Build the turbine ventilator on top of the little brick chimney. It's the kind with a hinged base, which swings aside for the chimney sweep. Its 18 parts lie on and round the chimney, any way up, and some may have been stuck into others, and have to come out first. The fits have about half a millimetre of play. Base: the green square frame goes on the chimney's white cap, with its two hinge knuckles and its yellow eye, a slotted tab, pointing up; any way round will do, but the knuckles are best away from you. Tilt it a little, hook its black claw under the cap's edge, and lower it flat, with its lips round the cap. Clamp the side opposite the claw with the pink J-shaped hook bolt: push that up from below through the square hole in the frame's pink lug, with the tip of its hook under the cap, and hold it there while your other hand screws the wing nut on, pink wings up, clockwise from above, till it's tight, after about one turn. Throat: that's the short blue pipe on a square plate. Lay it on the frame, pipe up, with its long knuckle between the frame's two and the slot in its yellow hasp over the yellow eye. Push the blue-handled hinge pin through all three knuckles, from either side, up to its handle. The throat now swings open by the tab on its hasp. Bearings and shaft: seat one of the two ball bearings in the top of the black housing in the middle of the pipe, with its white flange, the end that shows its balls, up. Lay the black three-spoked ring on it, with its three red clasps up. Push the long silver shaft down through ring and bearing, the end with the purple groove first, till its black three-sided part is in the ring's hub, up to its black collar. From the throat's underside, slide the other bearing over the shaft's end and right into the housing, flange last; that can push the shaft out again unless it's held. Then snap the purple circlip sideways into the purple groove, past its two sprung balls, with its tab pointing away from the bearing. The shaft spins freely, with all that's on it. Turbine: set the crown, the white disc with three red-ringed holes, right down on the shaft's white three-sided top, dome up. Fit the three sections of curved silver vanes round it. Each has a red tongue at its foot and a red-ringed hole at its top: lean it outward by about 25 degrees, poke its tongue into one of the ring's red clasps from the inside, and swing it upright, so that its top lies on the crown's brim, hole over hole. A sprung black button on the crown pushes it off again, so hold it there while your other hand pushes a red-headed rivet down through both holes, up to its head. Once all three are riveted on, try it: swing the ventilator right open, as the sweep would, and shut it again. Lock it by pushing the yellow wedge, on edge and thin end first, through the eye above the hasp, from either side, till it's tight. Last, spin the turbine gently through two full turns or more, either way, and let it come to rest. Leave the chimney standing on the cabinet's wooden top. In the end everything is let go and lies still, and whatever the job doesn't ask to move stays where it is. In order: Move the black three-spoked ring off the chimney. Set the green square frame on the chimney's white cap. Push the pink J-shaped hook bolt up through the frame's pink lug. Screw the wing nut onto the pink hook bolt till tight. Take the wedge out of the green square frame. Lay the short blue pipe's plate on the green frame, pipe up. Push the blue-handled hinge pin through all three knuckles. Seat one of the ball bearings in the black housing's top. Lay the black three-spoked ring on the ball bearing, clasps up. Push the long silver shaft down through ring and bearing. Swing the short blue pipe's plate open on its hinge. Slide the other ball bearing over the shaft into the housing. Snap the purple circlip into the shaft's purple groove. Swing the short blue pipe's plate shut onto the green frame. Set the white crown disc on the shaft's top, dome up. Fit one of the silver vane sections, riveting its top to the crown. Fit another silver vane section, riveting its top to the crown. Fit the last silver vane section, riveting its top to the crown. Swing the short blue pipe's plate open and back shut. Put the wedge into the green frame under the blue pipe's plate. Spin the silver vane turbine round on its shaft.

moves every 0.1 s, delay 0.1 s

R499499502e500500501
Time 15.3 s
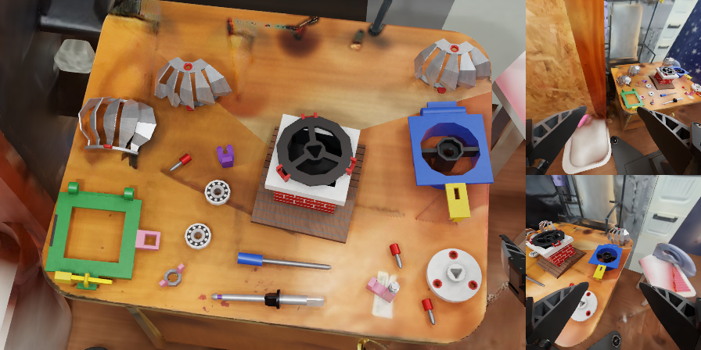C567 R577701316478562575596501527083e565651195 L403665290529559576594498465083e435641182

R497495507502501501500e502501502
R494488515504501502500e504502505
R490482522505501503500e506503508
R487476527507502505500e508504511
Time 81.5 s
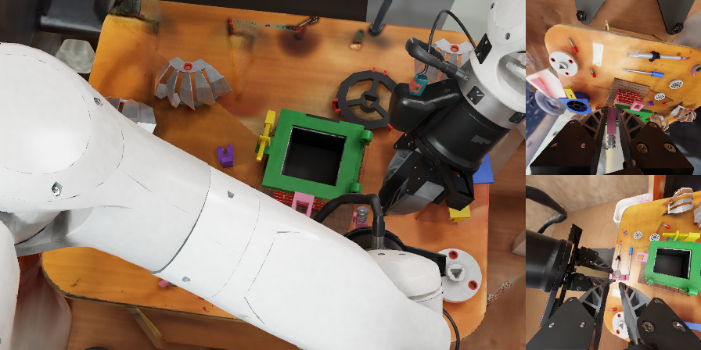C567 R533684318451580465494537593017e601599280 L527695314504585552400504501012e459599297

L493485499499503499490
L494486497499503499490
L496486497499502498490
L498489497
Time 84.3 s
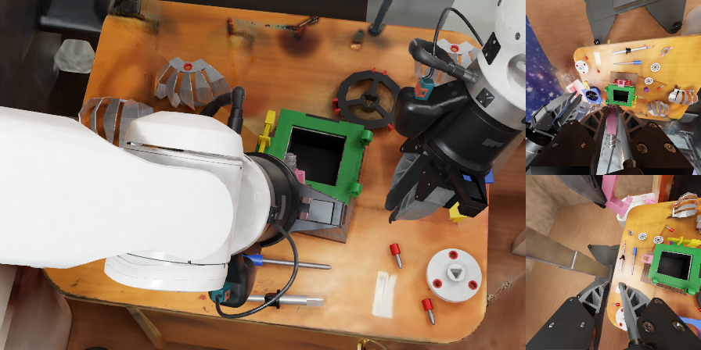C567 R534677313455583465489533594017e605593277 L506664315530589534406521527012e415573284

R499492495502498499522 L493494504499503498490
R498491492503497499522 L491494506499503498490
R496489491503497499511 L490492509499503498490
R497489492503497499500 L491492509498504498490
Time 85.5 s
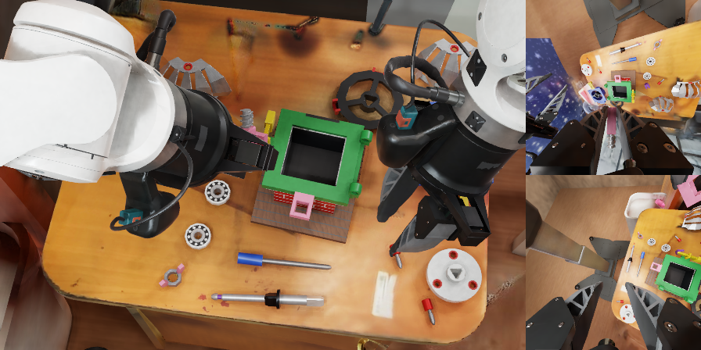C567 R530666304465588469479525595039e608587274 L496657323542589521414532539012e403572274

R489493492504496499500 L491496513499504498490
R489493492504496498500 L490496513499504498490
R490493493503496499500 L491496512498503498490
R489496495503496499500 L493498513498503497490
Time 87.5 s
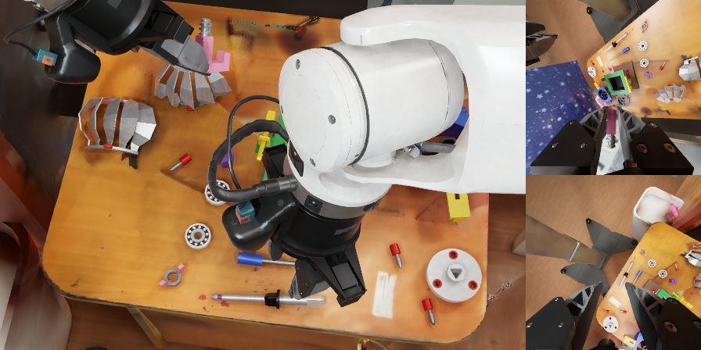C567 R505667296481596480458510590039e589583290 L486659347557582495432551554012e416575285

R489510501502498499500
R489510500502498499500e483496508
R488510501502498499500e481495508
R489510502502497498500 L501498501e507492502
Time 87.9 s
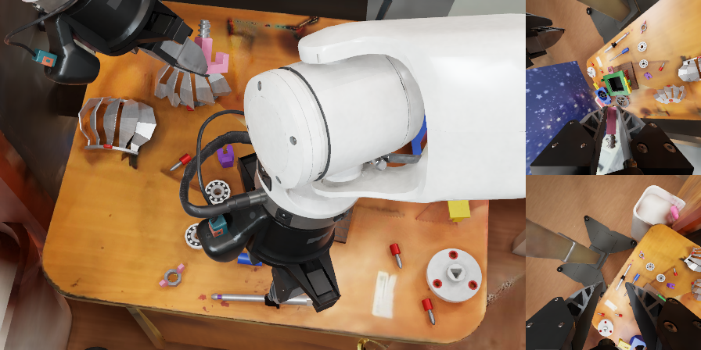C567 R500671296483597483455508589039e583583293 L486659347557582495432550554012e418572286

R489510502502497498500 Le508490502
R491508501
R492509502501499499500
R491511503501498499500
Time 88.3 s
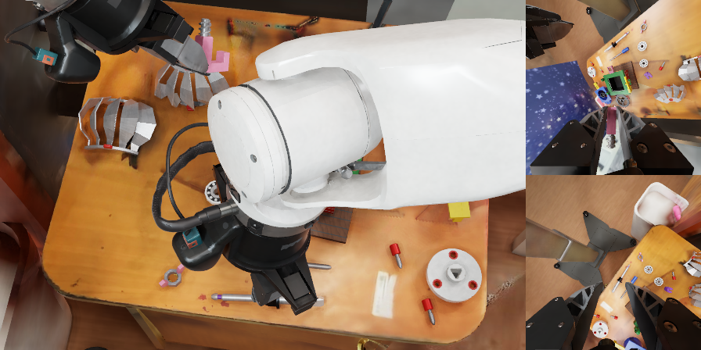C567 R496674297486598485452506588039e576583295 L486659347557582495432550554012e420570286

R490512502502498499500e483498505
R490512502502498499500e483497504 Le507493502
R492511503 Le508492502
R491511504502498499500
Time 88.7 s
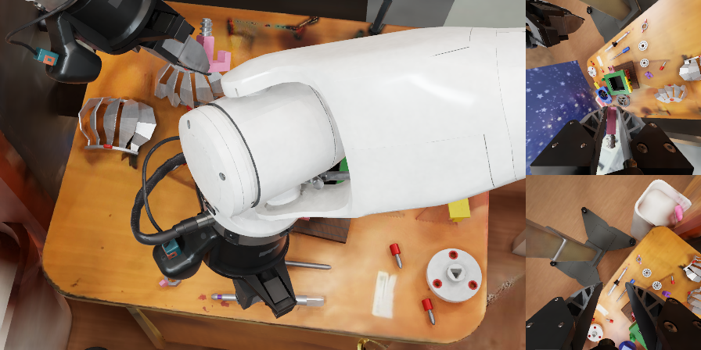C567 R492679298487598487450505586039e570584297 L486659347557582495432550554012e421569287

R490512503502498499500
R492510502
R493510503501499499500
R492512503501498499500e484499502
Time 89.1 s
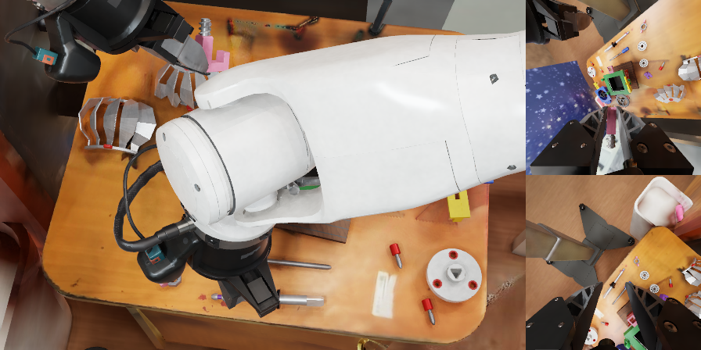C567 R489683299489599489448504585039e565585298 L486659347557582495432550554012e422568287

R491513503501498499500e483499502 Le507494501
R493512505502498499500 Le508493502
R492512505502498500500
R492514503501498499500
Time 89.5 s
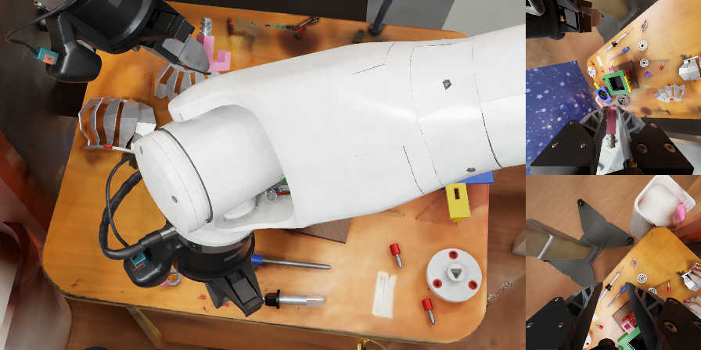C567 R486687300490599490445503584039e560586299 L486659347557582495432550554012e424567287

R492514503501499499500
R494511502501499499500
R494511503501499499500
R493512504501498500500
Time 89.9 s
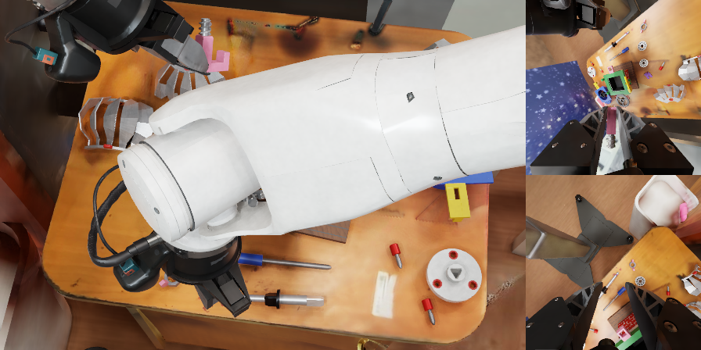C567 R483692302492599492443502582039e554589299 L486659347557582495432550554012e424566287

R493514504501498500500
R494514504502499499500e485503499 Le506496501
R493514504502499499500e484503499 Le507495501
R494513505501498499500
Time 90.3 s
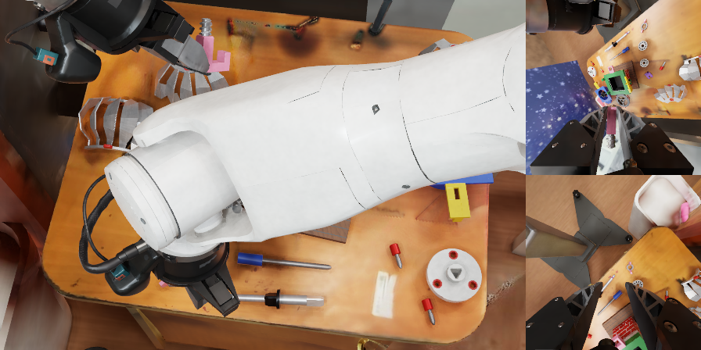C567 R480697303493600494441501581039e550591299 L486659347557582495432550554012e425566287

R494513505501498499500
R495511503
R495512502501499499500
R495513504
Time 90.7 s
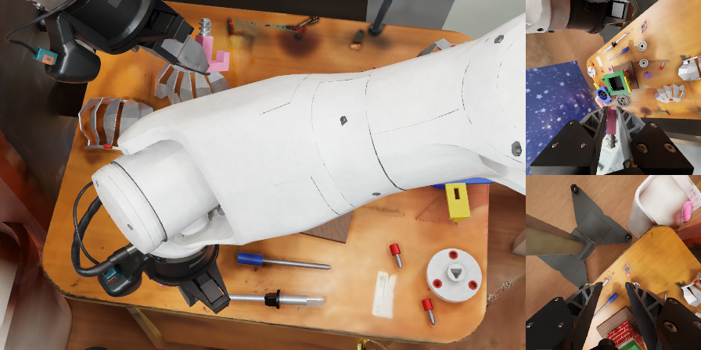C567 R478701305495600496439500579039e545593298 L486659347557582495432550554012e425565287

R494514504501499500500
R495514505501498499500
R495514503
R495514504501499499500
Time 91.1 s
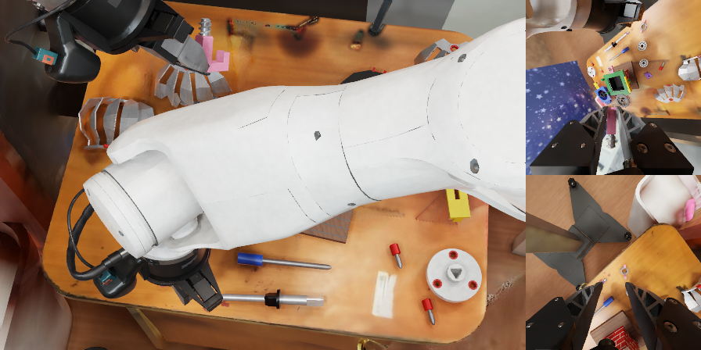C567 R476707307496600497437500578039e541597297 L486659347557582495432550554012e426565287

R495514504502499499500 Le505497501
R495512503 Le505497501
R496511503501499500500
R497511503
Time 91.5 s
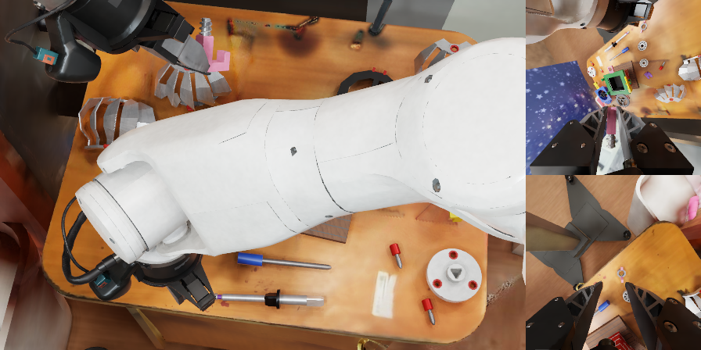C567 R474711308497600499436499577039e537600296 L486659347557582495432550554012e426564288

R497510502500499500500
R497509503501499500500
R497508503
R497508501500499500500
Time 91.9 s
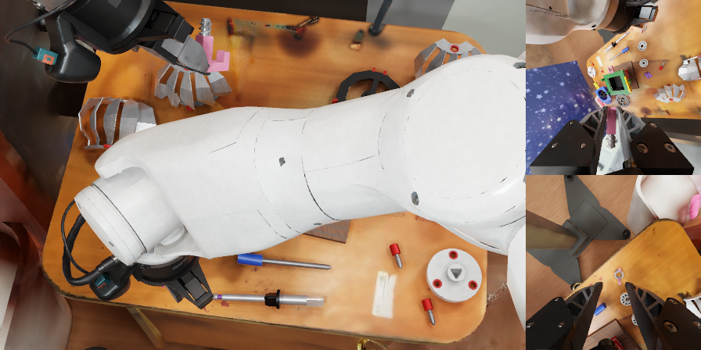C567 R473715309497600500435498576039e535602295 L486659347557582495432550554012e426564288

R498507502
R498506501500499499500e499511497
R498506501e500511497
R497505499
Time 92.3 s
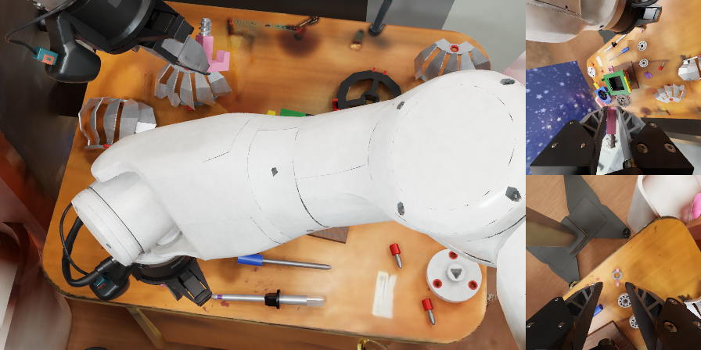C567 R472717310498600500434498575039e534605294 L486659347557582495432550554012e426564288

R498504501
R497504501501500500500
R498505500
R499505500 Le505497501
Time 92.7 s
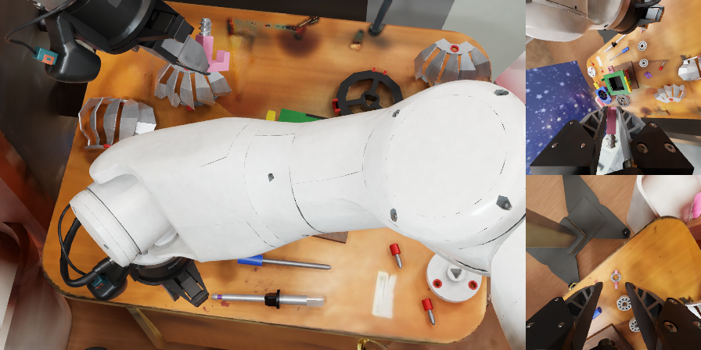C567 R472718311498600501434498575039e533607294 L486659347557582495432550554012e427564288

R499505501 Le505497501
R498504501500499500500
R498504501
R498504501e501510497
